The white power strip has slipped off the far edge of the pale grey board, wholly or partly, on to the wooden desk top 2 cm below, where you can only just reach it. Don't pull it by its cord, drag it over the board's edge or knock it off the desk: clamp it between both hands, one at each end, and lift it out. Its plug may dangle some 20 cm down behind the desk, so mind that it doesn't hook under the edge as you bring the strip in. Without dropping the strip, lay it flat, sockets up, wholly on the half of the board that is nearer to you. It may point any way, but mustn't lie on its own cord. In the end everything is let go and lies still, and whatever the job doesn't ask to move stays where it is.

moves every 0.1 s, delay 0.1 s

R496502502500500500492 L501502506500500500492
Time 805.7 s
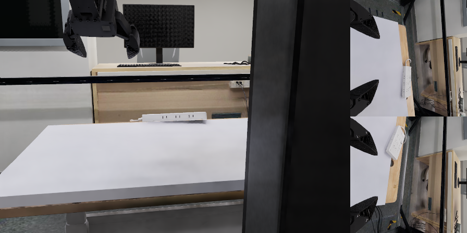C513 R565511474472558577594501534093e612461346 L459511430497557582600503501092e462441297

R491504504500500500492 L503504512500500500492
R483508508499500500486 L506507523500500499486e483522520
R478511511499500501489e499510521 L508509531499501499490e480528527
R471513515497501501486e495514528 L511512542498503499486
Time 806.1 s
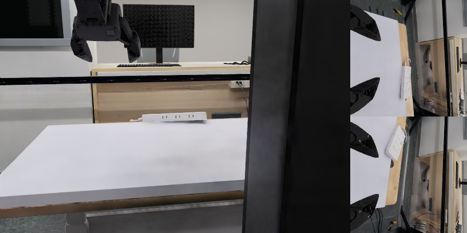C513 R561514476472558576594502533082e609463349 L460513435497558581600502502082e460447303

R467517517496501501490 L512513549498502497490
R461516520494502503486 L512514554497503495486
R463519520492503503490 L512516555495504494490e488536563
R462516523491504504486e473514543 L511516557494504493486e486530569
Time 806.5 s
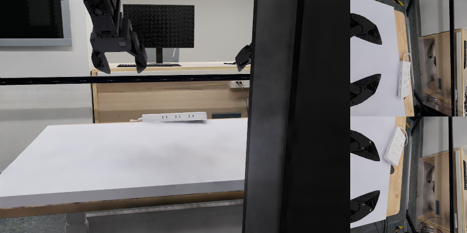C513 R548522482474564572595506530067e602469361 L465521453504563578600496498067e457462322

R464518522489505504490e474510547 L509517556493505493490
R466519524488505503493 L509518555492505491494
R466519524487505504500 L509519555491506490500
R468519525486506505500 L508521555491506490500
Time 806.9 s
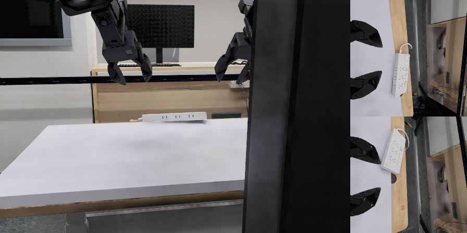C513 R534531490475575562597515521056e589473379 L469529474518571569598483492056e452470350

R472521526486507505500e484493555 L506523554490506490500
R475523527488505504500 L506526551491505491500e490484576
R478524526490504502500 L504527549492504493500
R482522523494503501500 L500528540495503496500
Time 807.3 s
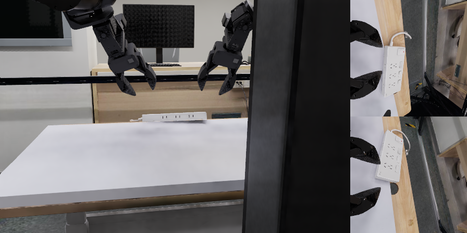C513 R523540499474583549597524509055e580471398 L472540495534575557594468487056e450467380

R487520521 L500524535
R492517515 L501522523
R496513511e503490521 L501517516
R498506507e505494514 L500509508
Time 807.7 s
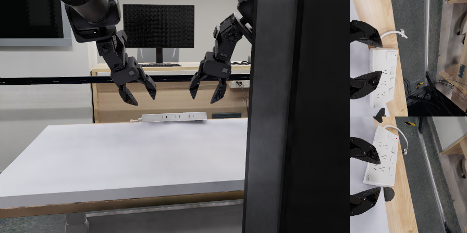C513 R518548506474585546596526506055e577466410 L472549507536575555593465486056e452460398

R502503503 L500503502
L501500501
hold
hold
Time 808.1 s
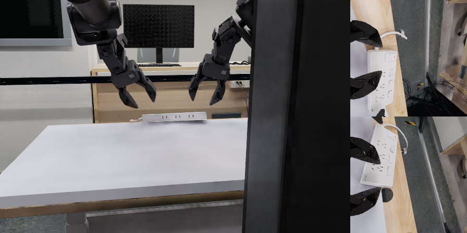C513 R518549507475585546597525507055e578465413 L472551508536576554593465487056e453459401

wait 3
R500504500 L501505500
R501509500 L503510499
R500513499499500499500 L504515497499500499500
R499514499e502494511 L505516498
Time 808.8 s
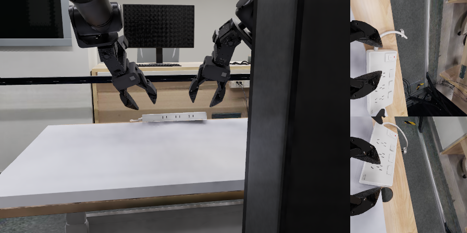C513 R518551508475585546597525506055e578465413 L473553508537575555593465486056e454458403

R497512499e504494511 L504514498
R502513499 L504512497
R499511498 L503511497e503492511
R498509498 L503509497e503491511
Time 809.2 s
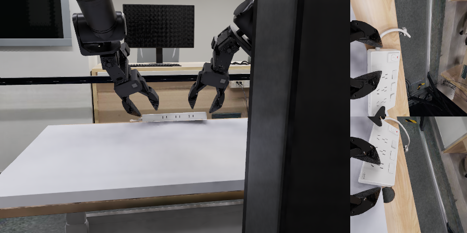C513 R517556507475585546597524506055e578463416 L475558508538575555592464487056e457456406

R496505499 L499507497
R496502499e503495508 L500503498e502498503
R495499501e505495509 L502500500
R499501501 L504500499
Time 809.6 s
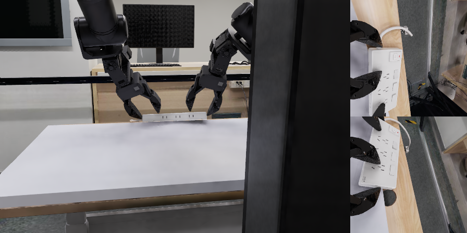C513 R515558507475585546597525506055e578462418 L476560508537575554592464486056e457455408

R496501501 L504502496
R494500500 L505502496
R492500499 L506502497e500501499
R490499499e499495507 L508501497
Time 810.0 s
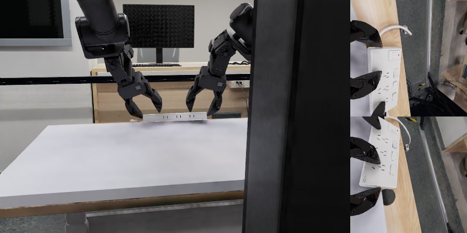C513 R516558508477586546597523506056e578461419 L477559508536575555593465487056e457456407

R489499498e500495508 L508501496
R490499498 L509501496
R490498497 L510501497
R490498497 L510501497
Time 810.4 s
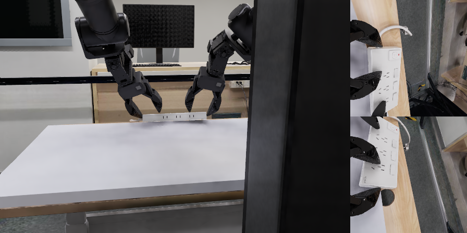C513 R515559508478586546597523505056e578460422 L476560508535576555593466487057e456456406

R490498497 L510501497
R490498497 L510501497
R490498497e502497505 L510501497
R490498497e502496506 L510501497
R490498496 L510501497
R490498496 L510500497499502499500e498498501
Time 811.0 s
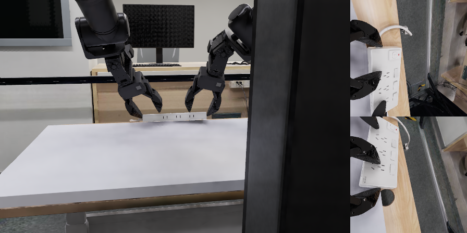C513 R515559508478586546597523505057e579459423 L476559508535576555593466487057e456456406

R490497496501498501500 L510500497500502499500e496499499
R488496496501496501500 L508500497501504501500
R488495496502496501500 L507498498502504501500
R488494497503496502500 L507497499503503501500
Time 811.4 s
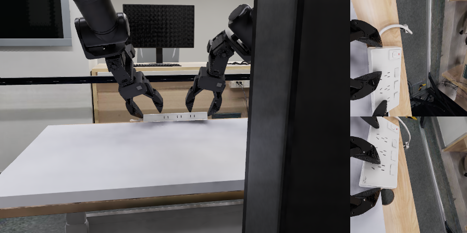C513 R516559508478585547598521507057e579459423 L477560507535576555593467485057e455456406

R487493498504497502500e508500501 L507494501505502500500
R488492499504498503500e508500501 L507492503505501499500
R487488502506497502500 L506489506507501499500
R487486504507498503500 L506485509508501500500
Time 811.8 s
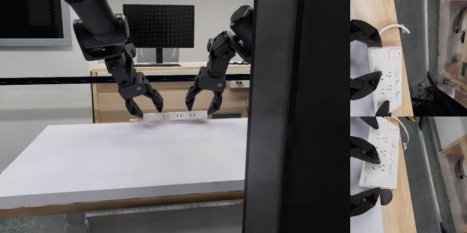C513 R516557509477583552597521510057e583459422 L477558507535574558594470482057e453458402

R486487504508498504500 L505485510509501500500
R486486506509498504500 L505484512510501500500
R486486507509498504500 L505484513510501500500
R485486508509498504500 L504483514510501500500
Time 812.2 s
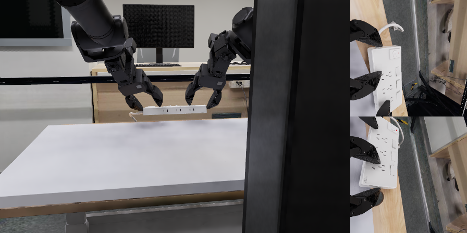C513 R515553513476575561597521512057e585461420 L477554511534567567594474478057e451460398

R486490503505498503500 L505489509506501500500
R487495497501498502500 L506494503
R488497496 L507496502
R488497496500498502500 L507496502
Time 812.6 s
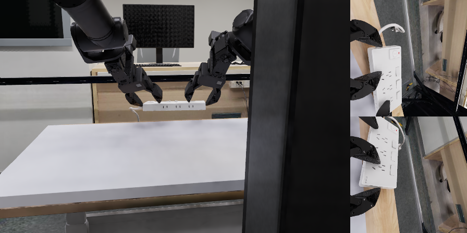C513 R515551515475571566597522514057e585461420 L476551514533563571594477477057e451461397

R488497496500498502500 L507496502
R488497496500498502500 L507496502
R488497496 L506496502
R488497496 L506496502
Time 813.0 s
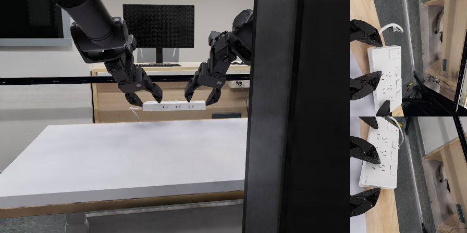C513 R515551515475571566597522514057e585461420 L476551514533563571594477477057e451461397

R488497496 L506496502
R488497496 L506496502
R488497496 L506496502
R488497496 L506496502
R488497496 L506496502
R488488497 L506488502
R488479497500498502500 L506479501
R489466499501497502500 L507465502502500499500
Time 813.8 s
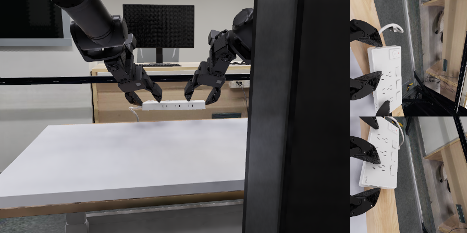C513 R514550515475572565597521514057e586461419 L476550513533563570595477477058e450461396

R490459499501496503500 L508458502502499499500
R490449500502495503500 L508447501503498499500
R490442501502495503500 L508440500503497499500
R490438501503493503500 L509436497504496499500
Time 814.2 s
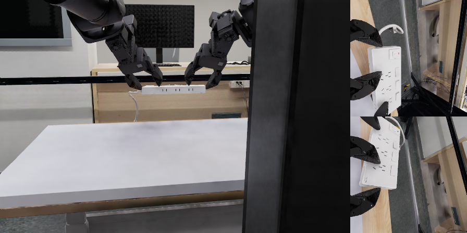C513 R514533515472571565596522517057e596459421 L476534513529563572596479481058e443462388

R491437499504492503500 L510436494505496499500
R494444486503492503500 L513443480505496498500
R496450474503492503500 L515449468504496499500
R498466459502492503500 L517466454503496499500
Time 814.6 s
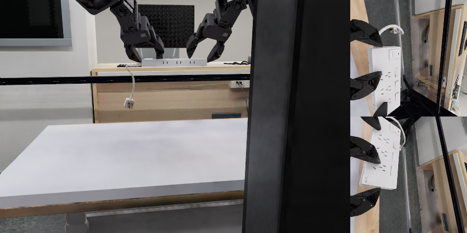C513 R514514514467568565594522525057e605455423 L476513510522560577597480487058e438463381

R499479450502492503500 L518478447503497499500e506512448
R500492443501493503500e526507468 L519492441502498498500e507509443
R500496441501495503500e524508465 L519496440501498498500
R500500438499496502500 L519499439
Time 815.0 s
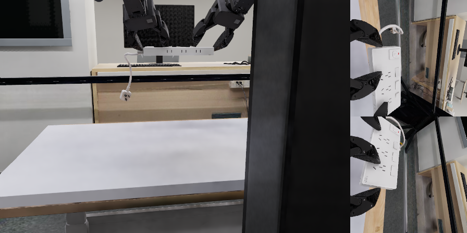C513 R518504496460565565591522534057e619455413 L480504488515557581598482495058e439466359

R500500437499497502500 L519498440
R500504435499497502500 L518503440
R500509434498497502500 L518508440
R501518436498498502500e514502459 L519518441
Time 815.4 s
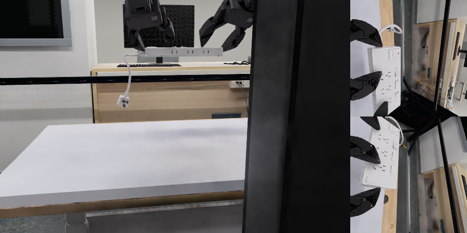C513 R521505474459564565591522536058e628455400 L484504465513557581598483496058e438462338

R501524439498498502500e511503458 L520524443499502498500
R501534441497498502500 L519534446499502498500e505479459
R501539446497498501500 L519539450499503497500
R500544448497497501500 L518545452497502497500
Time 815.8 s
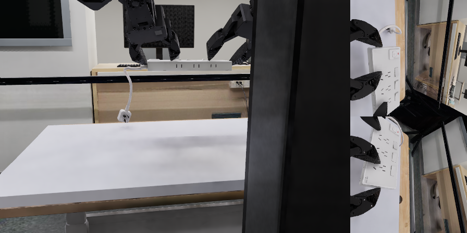C513 R525515454459563566591522536058e632456386 L487514446513555582598483496058e438454321

R499545451498498501500 L517545455498502498500
R499546452498498501500 L517546457498502498500
R499546452497498501500 L516547457498502498500
R499544454497498501500 L516544459499502498500
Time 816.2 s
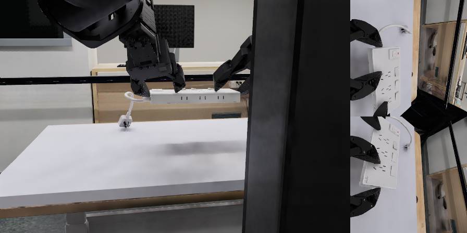C513 R527533438459564565591522536058e631457375 L490532430513556582598483496058e443451314

R498542455498498502500e485507469 L515543460499502498500
R497538464e483507473 L514539469499502498500
R497535473 L514535478e522509500
R495525486 L512526490e519510504
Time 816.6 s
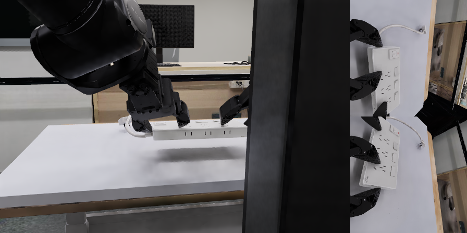C513 R530550425458564564590523536058e626460366 L492549416514557581598482496058e450453312

R493519491 L509520495
R491511494 L508512500
R492508496 L509509501
R495503498 L506503501
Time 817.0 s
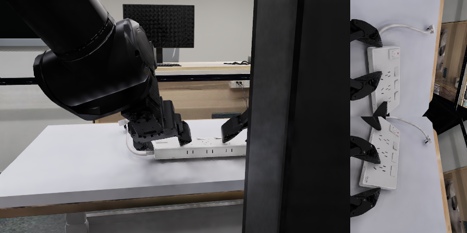C513 R530558423458565564590523536058e622462364 L492558414514557581598481496058e455456313

R499500498 L503500500
R503500498 L499500498
R507501498 L494501498
R505501498 L494501498
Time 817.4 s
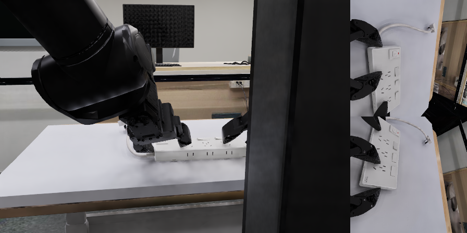C513 R530559423456564563590525537057e622462364 L493558414516556581598480495058e455456314

R504501499 L495501499
R503501500 L495501499
R503501500 L495501499
R503501500 L495501499
R503501500 L496501499
R503501500 L496501499
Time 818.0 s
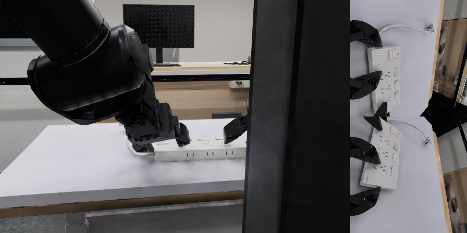C513 R531559422456564563589525537056e623461364 L492558414517556581598480494056e454456314

R502501500 L497501499
L498501499
hold
hold
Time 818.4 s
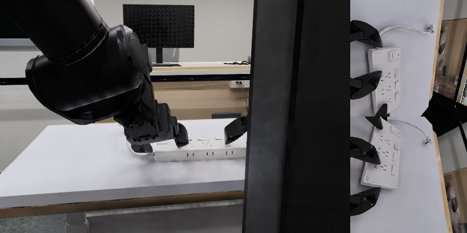C513 R531559422456564563589525537055e623461364 L492558414516556581598480494056e454456314

R504499501500500499505 L497499499500500500505
R506497501500500499505 L494497499500500500505
R509489499500500500516 L492488497500500500515
R510482496500500500513 L492481494500500500513
R511472493500500500523 L492472490500500500522
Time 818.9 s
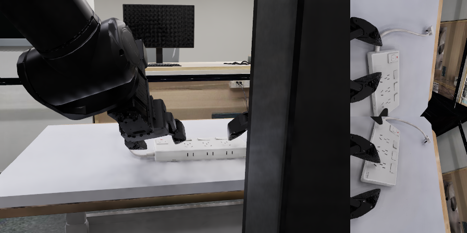C513 R534556422457564563590524537065e627459364 L489555413516556581598480494065e451453312

R510464491499500501517 L492465489500500500517
R507463491499500501519 L494463489500500500519
R505466491500500500512 L497465490500500499512
R502475493500499500507 L499475492499501499507
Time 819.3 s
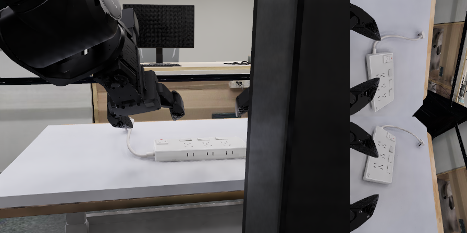C513 R539542420457564564590524537087e636452365 L486542409515556581598481495088e444444306

R501483494 L500483495
R500492497e504495496 L500491499e499494495
R499498497e500498495 L500497500e503498497
hold
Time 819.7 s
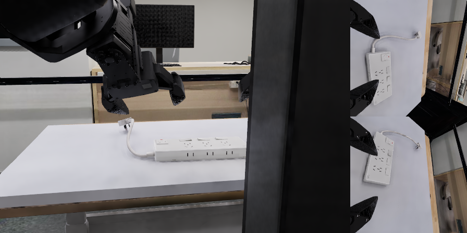C513 R539536418456564563590524537092e639448365 L485536407516557581598480494092e440439304

hold
hold
hold
hold
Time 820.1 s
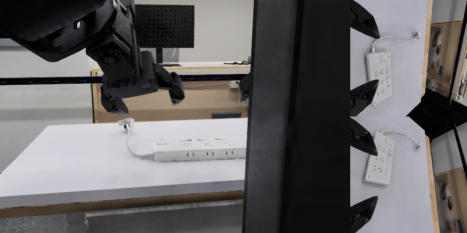C513 R539536418457564563590524537092e639448364 L485536407516557581598480494092e440439304

hold
hold
hold
hold
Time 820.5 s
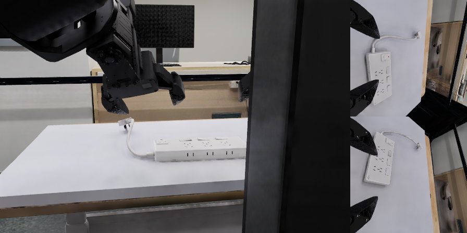C513 R539536418456564563590524537092e639448364 L486536407516557581598480494092e441439304

hold
hold
hold
hold
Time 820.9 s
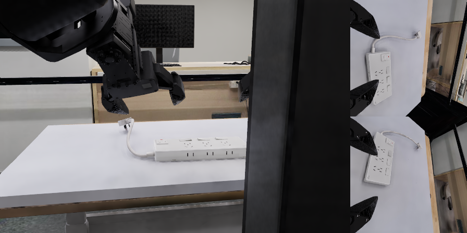C513 R539536418456564563590524537092e639448364 L486536407516557581598480494092e441439304

done
